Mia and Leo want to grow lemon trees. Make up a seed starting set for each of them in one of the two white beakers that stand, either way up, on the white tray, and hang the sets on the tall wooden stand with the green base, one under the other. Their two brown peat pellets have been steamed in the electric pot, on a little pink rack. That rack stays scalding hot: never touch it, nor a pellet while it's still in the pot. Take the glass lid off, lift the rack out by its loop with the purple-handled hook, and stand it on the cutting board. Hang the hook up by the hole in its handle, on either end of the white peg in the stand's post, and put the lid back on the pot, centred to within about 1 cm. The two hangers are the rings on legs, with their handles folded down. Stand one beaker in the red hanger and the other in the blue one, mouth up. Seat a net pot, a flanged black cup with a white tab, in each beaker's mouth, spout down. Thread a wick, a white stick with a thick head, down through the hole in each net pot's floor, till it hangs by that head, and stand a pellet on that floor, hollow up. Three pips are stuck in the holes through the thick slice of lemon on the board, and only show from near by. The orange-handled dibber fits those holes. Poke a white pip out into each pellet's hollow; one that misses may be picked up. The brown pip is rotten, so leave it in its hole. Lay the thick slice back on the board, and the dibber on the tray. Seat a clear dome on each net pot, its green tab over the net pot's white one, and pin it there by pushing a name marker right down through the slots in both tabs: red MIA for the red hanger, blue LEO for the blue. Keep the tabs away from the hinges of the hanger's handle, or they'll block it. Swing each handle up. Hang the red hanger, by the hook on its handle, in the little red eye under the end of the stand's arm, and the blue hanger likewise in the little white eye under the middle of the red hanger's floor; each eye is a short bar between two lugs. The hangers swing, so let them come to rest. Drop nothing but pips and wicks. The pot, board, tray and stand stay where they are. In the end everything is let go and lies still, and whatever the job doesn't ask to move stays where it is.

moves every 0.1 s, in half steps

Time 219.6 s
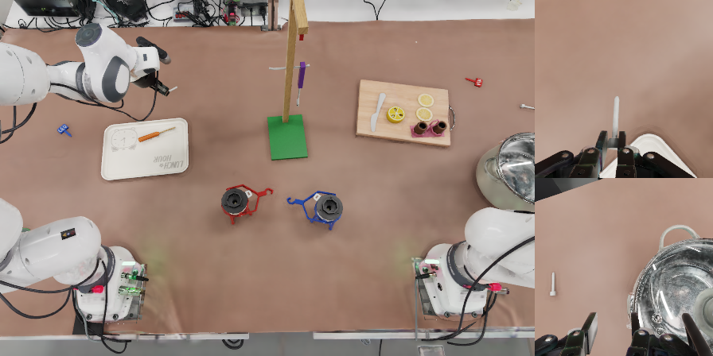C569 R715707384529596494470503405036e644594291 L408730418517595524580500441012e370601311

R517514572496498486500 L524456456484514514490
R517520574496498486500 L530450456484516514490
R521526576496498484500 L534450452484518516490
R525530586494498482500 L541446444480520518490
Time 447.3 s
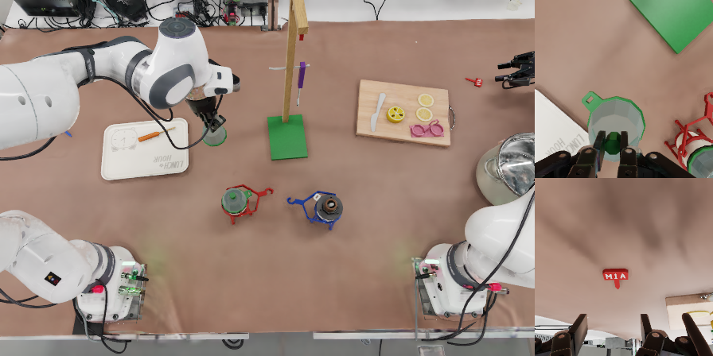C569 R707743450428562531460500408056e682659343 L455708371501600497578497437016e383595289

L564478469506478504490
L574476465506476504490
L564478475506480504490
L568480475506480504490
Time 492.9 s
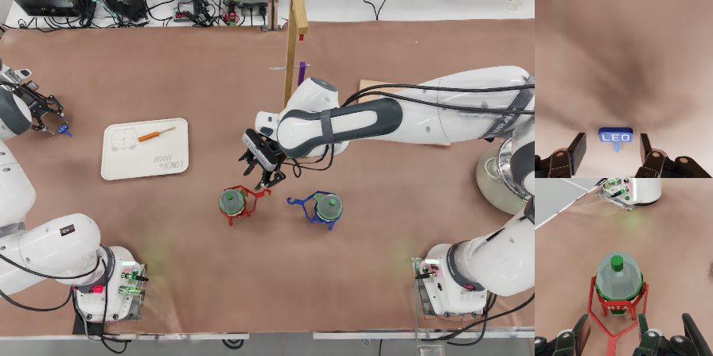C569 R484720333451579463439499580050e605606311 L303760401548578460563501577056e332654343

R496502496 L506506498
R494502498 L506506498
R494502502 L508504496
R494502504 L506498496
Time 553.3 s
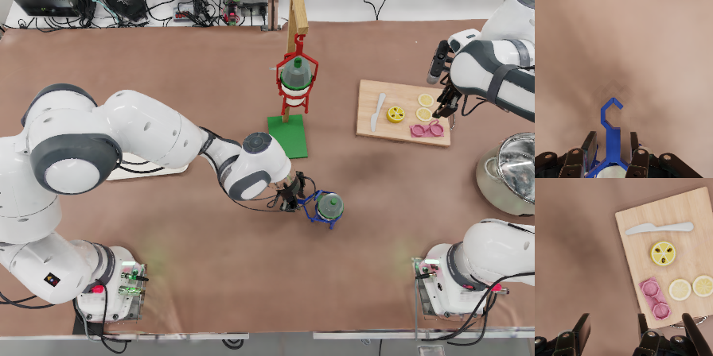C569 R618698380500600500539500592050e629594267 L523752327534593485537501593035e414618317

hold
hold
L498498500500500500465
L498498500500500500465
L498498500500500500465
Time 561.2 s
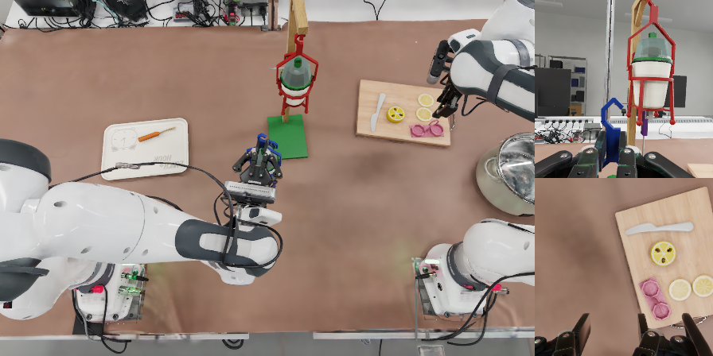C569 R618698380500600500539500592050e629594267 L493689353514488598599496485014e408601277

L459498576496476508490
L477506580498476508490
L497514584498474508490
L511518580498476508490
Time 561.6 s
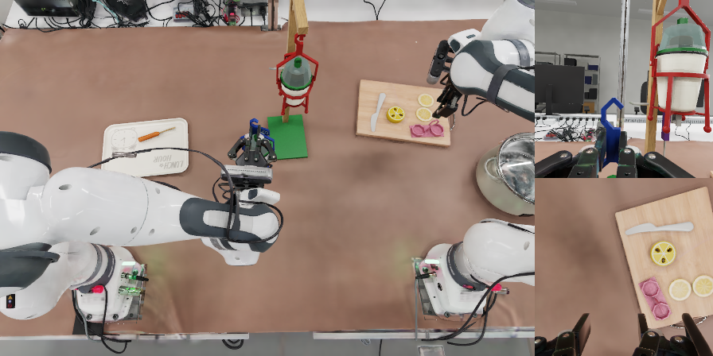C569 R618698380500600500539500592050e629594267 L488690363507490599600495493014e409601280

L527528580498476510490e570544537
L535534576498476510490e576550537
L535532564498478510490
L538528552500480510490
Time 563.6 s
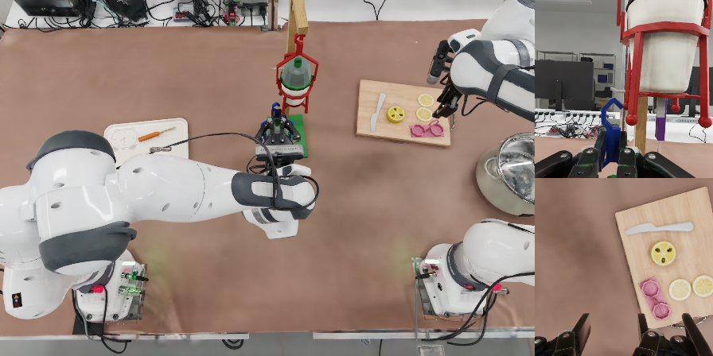C569 R618698380500600500539500592050e629594267 L502698381494491599600496506014e427615288

L498496502498490508490
L498496500500494506490
L498496498502496504490
L496496498
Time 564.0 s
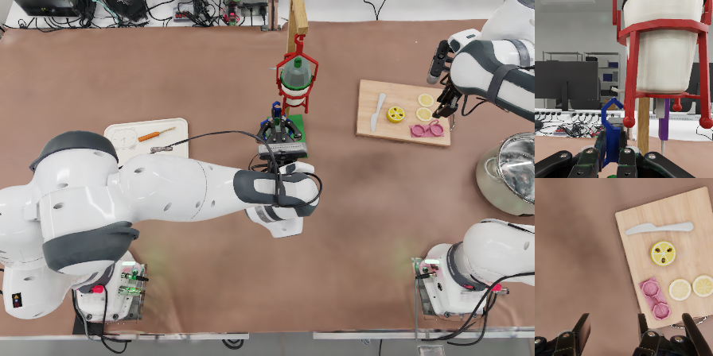C569 R618698380500600500539500592050e629594267 L502697381491492599600499509014e427615288

L496498498
hold
hold
L500496498
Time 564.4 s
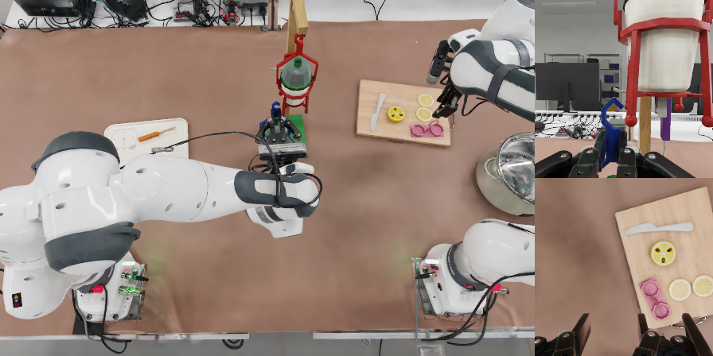C569 R618698380500600500539500592050e629594267 L502698381491491599600499509014e428616288

L500496498
L504496502504498500490
L506496510508496500490
L510498514510496500490
L514502516510494500490
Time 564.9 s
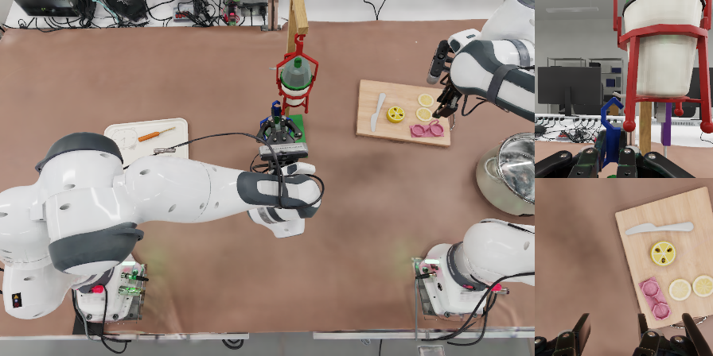C569 R618698380500600500539500592050e629594267 L502696382489488599599499511014e429617288

L520506514506496500490
L526504512
L528502510
L528500510
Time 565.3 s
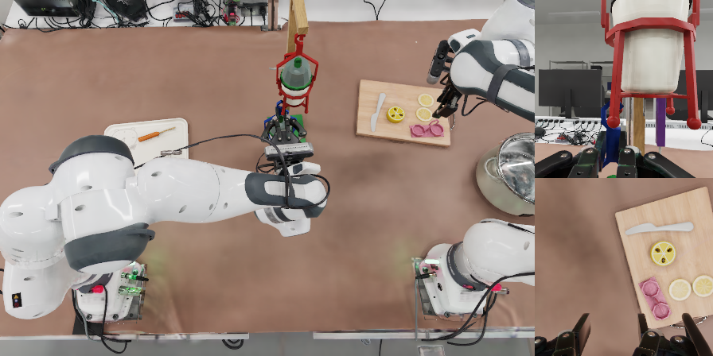C569 R618698380500600500539500592050e629594267 L506697383488486598599499512014e432620289

L528500508
L526500506
L522502506
L520502506
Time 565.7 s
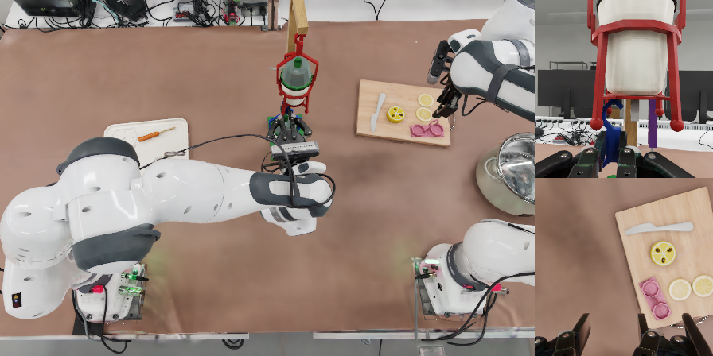C569 R618698380500600500539500592050e629594267 L509697383488486598599499512014e434622289

L518502506
L518502506
L518502506
L518502506
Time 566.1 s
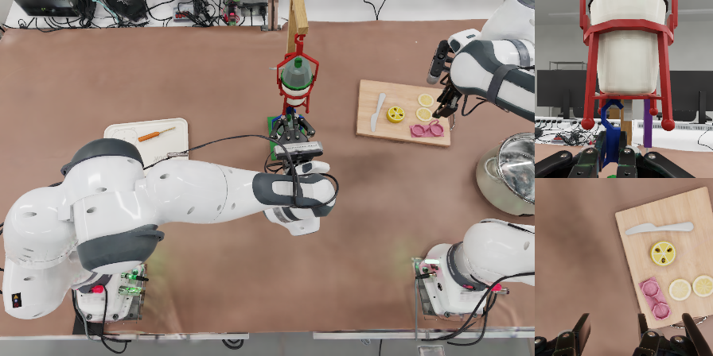C569 R618698380500600500539500592050e629594267 L511697383488486598599499512014e435623289

L518502506
L518502506
L514502506
L510502506
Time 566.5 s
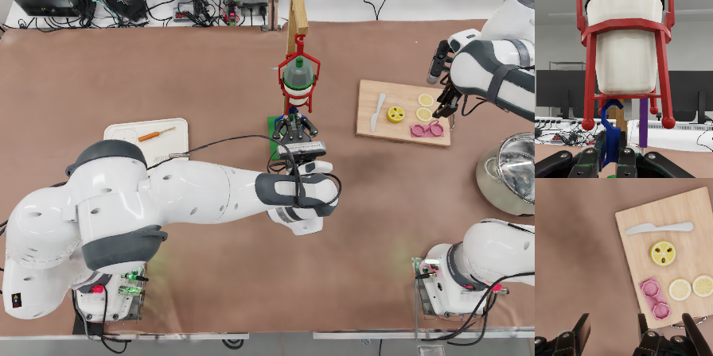C569 R618698380500600500539500592050e629594267 L513697383487486598599499512014e436625289

L508502506
L506502504
L504502504
L502502504
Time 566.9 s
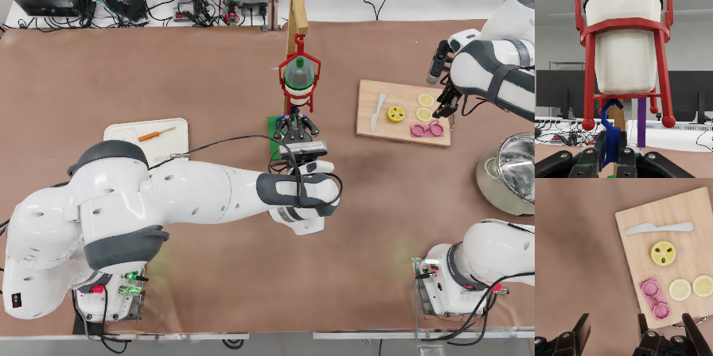C569 R618698380500600500539500592050e629594267 L514697384487486598599499513014e436625289

L500502504
hold
hold
hold
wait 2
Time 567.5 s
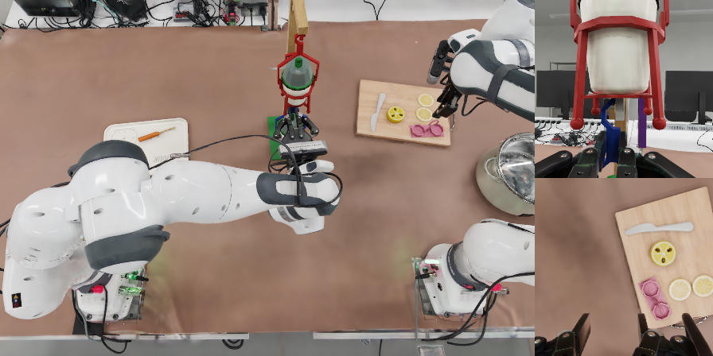C569 R618698380500600500539500592050e629594267 L514697384487486598599499513014e436625289

hold
hold
hold
hold
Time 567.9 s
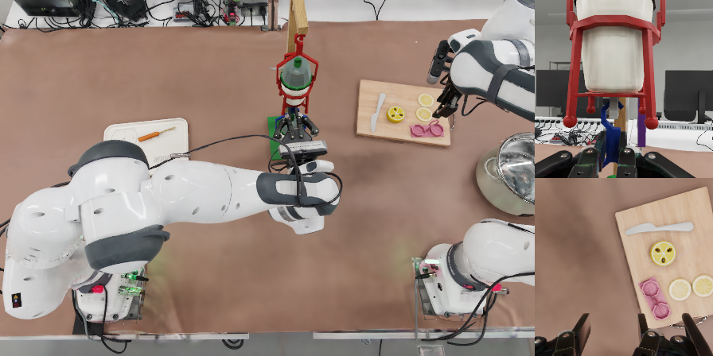C569 R618698380500600500539500592050e629594267 L514697384487486598599499513014e436625289

hold
hold
hold
hold
hold
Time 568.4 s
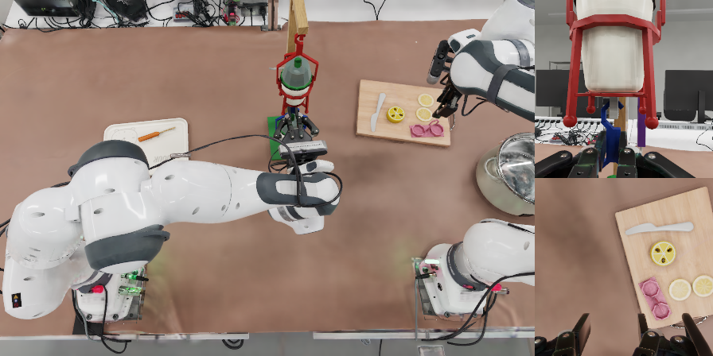C569 R618698380500600500539500592050e629594267 L514697384487486598599499512014e436625289

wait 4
L500502500
L500506502
L500510502
L500514502
L500516500
L500518500
L500516500
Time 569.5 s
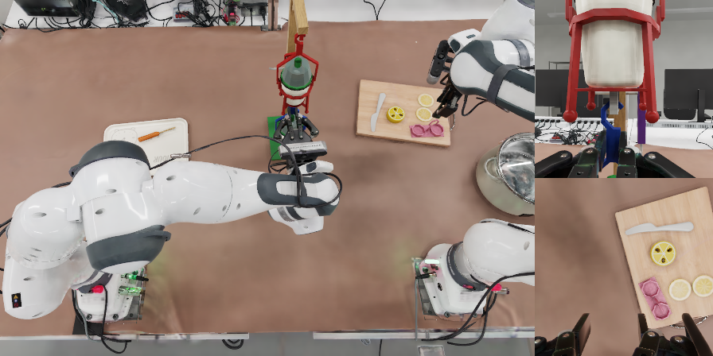C569 R618698380500600500539500592050e629594267 L514699384488486598599500512014e437626289

L500512500
L500508500
L500506500
L500506500
L500506500
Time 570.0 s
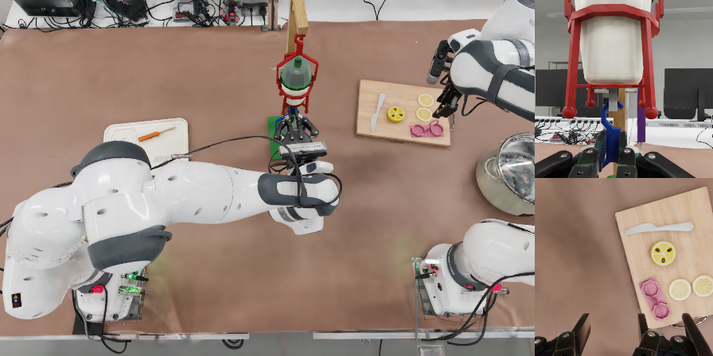C569 R618698380500600500539500592050e629594267 L514699384488486598599500512014e437626289

L500506500
L498506500
L498506500
L496506500
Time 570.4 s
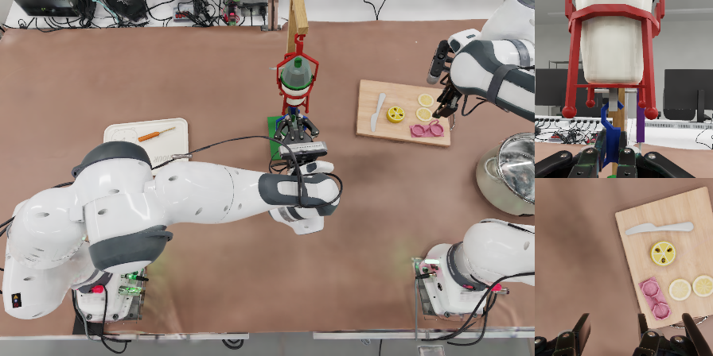C569 R618698380500600500539500592050e629594267 L514699384488486598599499512014e437627289

L496506500
L498506498
L498506498
L500506498
L500504498
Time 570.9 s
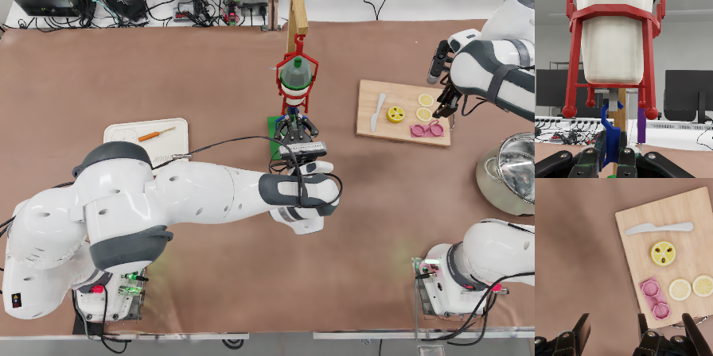C569 R618698380500600500539500592050e629594267 L514699384487486598599499513014e437627289

L500504498500502500532
L500504498500500500532
L500504500500500500532
L500502500500500500523
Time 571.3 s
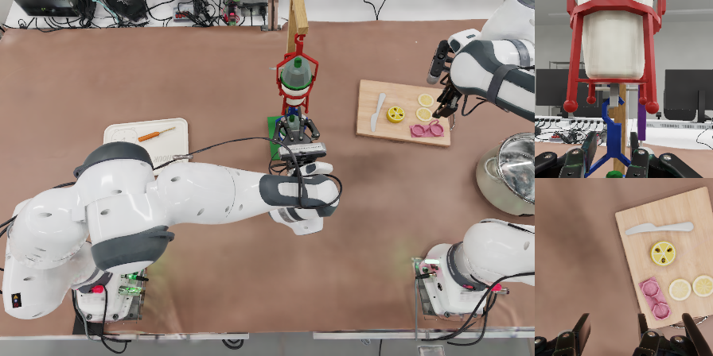C569 R618698380500600500539500592050e629594267 L514701384487486598599499513040e438627289

L500496500500500500511
L502490500
L502490500
L500490500
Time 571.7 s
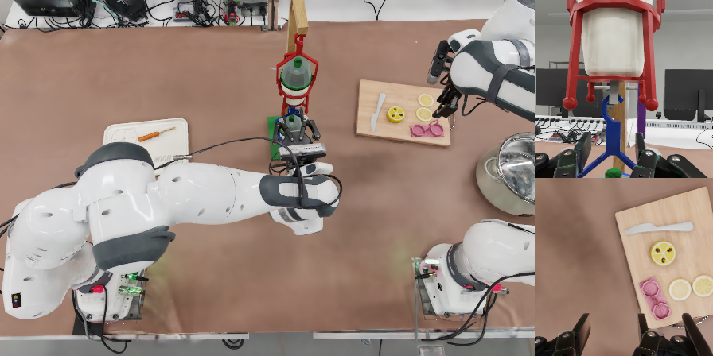C569 R618698380500600500539500592050e629594267 L514701384487486598599499512046e438628289

L500492500
L498494500
L498494500
L498494500
L498496500
L498496500
L498496500
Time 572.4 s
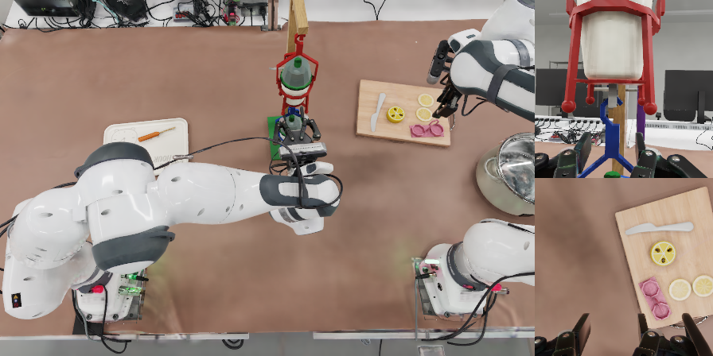C569 R618698380500600500539500592050e629594267 L514700384487485598599498513046e438627289

hold
hold
hold
hold
hold
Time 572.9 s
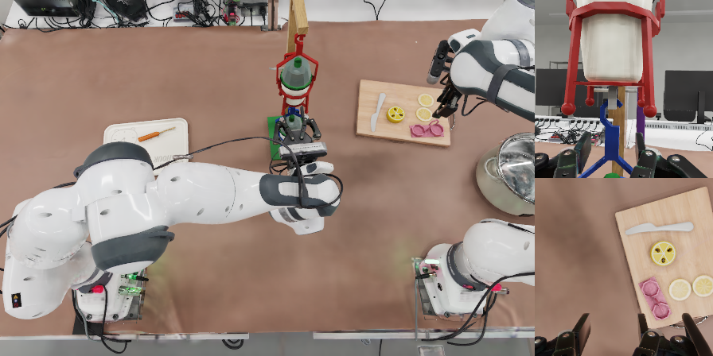C569 R618698380500600500539500592050e629594267 L514700384487485598599498513046e438627289

hold
hold
hold
hold
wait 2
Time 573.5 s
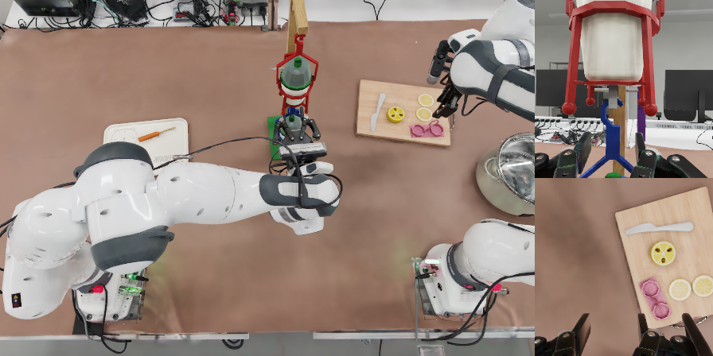C569 R618698380500600500539500592050e629594267 L514700384487485598599499513046e437627289

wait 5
L502502484
L504500468
L506498450
L507496438
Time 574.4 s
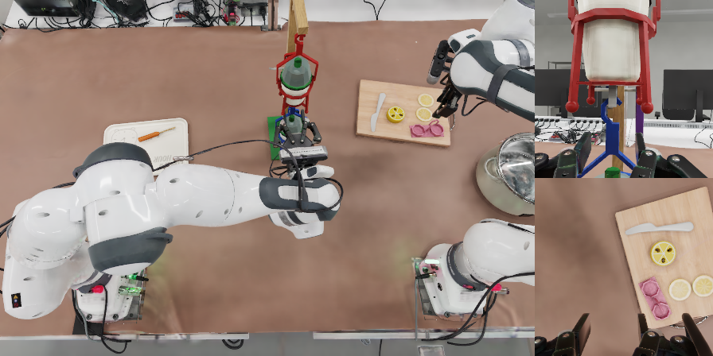C569 R618698380500600500539500592050e629594267 L515700381488486598599499512046e437627288

L505496432
L503496432
L498498450
L496498456
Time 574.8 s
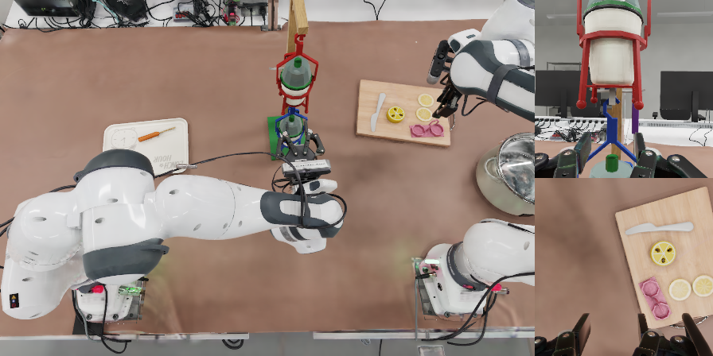C569 R618698380500600500539500592050e629594267 L516699372489485598599499511046e437626285

L494500464
L494500464
L496500470
L496498472
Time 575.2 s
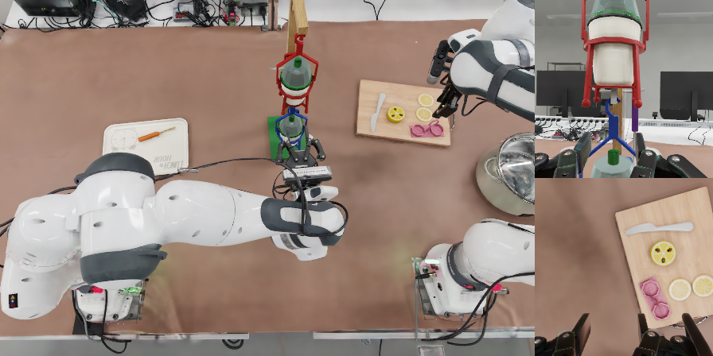C569 R618698380500600500539500592050e629594267 L517699367489485598599499511046e437626284

L496498474
L494500474
L494500474
L496500474
